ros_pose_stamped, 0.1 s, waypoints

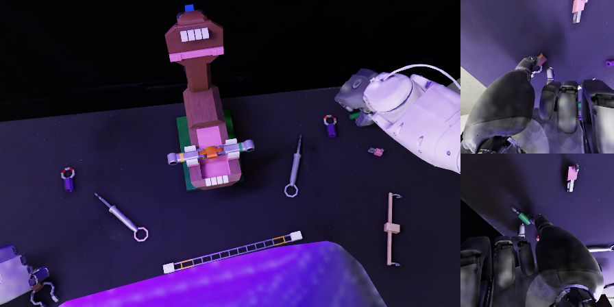R 599 -345 16, 8 -34 -94, -97 -23 0, 21, tips -46 -77 193, -44 -109 198, -27 -77 97, -7 -80 92, 12 -87 82. L 312 388 42, 21 16 -96, 60 -80 0, 29, tips -48 73 189, -45 115 195, -27 81 96, -7 82 90, 12 88 79. Camera 173 13 798, 42 -6 -91, -13 -99 0
right_pose: {position: {x: 0.5989, y: -0.3450, z: 0.0164}, orientation: {x: 0.772, y: -0.611, z: 0.137, w: 0.109}}
right_gripper: {position: 0.0208}
right_thumb: {thumb_x: -0.0464, thumb_y: -0.0772, thumb_z: 0.1934}
right_index: {index_x: -0.0444, index_y: -0.1093, index_z: 0.1981}
right_middle: {middle_x: -0.0274, middle_y: -0.0771, middle_z: 0.0971}
right_ring: {ring_x: -0.0072, ring_y: -0.0797, ring_z: 0.0922}
right_little: {little_x: 0.0119, little_y: -0.0868, little_z: 0.0818}
left_pose: {position: {x: 0.3117, y: 0.3878, z: 0.0421}, orientation: {x: -0.940, y: -0.312, z: -0.128, w: 0.043}}
left_gripper: {position: 0.0289}
left_thumb: {thumb_x: -0.0476, thumb_y: 0.0726, thumb_z: 0.1891}
left_index: {index_x: -0.0453, index_y: 0.1146, index_z: 0.1945}
left_middle: {middle_x: -0.0267, middle_y: 0.0808, middle_z: 0.0962}
left_ring: {ring_x: -0.0071, ring_y: 0.0820, ring_z: 0.0895}
left_little: {little_x: 0.0121, little_y: 0.0882, little_z: 0.0790}

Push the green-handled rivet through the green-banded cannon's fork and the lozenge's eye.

right_pose: {position: {x: 0.5989, y: -0.3450, z: 0.0124}, orientation: {x: 0.770, y: -0.615, z: 0.134, w: 0.105}}
right_gripper: {position: 0.0194}
right_index: {index_x: -0.0447, index_y: -0.1100, index_z: 0.1984}
left_pose: {position: {x: 0.3113, y: 0.3878, z: 0.0412}, orientation: {x: -0.940, y: -0.312, z: -0.128, w: 0.043}}
left_gripper: {position: 0.0315}
left_thumb: {thumb_x: -0.0476, thumb_y: 0.0729, thumb_z: 0.1890}
left_index: {index_x: -0.0451, index_y: 0.1141, index_z: 0.1944}
left_middle: {middle_x: -0.0266, middle_y: 0.0808, middle_z: 0.0963}
